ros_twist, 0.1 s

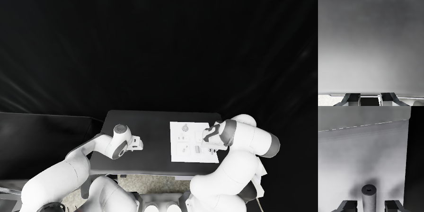R 347 -433 24, -40 6 -92, -16 -99 1, 29. L 290 230 201, 0 0 -100, 0 -100 0, 21. Camera -77 38 1089, 66 -2 -75, -2 -100 1

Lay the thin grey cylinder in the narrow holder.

right_twist: {linear: {x: -0.001, y: 0.001, z: 0.005}, angular: {x: 0.00, y: 0.00, z: 0.00}}
right_gripper: {position: 0.030}
left_twist: {linear: {x: 0.000, y: 0.000, z: 0.000}, angular: {x: 0.00, y: 0.00, z: 0.00}}
left_gripper: {position: 0.022}
